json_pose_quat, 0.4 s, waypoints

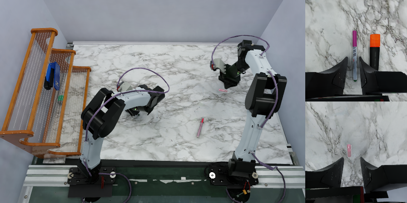R 441 -334 59, 8 36 -93, 98 -17 2, 45. L 319 164 24, 42 65 -63, 83 -56 -2, 29. Camera -165 39 951, 49 0 -87, 0 -100 0
{"right": {"position": [0.441, -0.334, 0.059], "rotation": [0.113, -0.751, -0.634, -0.149], "gripper": 0.045}, "left": {"position": [0.319, 0.164, 0.024], "rotation": [0.210, -0.799, -0.420, -0.376], "gripper": 0.029}}

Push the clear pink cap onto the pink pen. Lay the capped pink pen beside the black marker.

{"right": {"position": [0.439, -0.338, 0.055], "rotation": [0.113, -0.758, -0.628, -0.138], "gripper": 0.046}, "left": {"position": [0.309, 0.134, 0.094], "rotation": [0.183, -0.823, -0.383, -0.377]}}
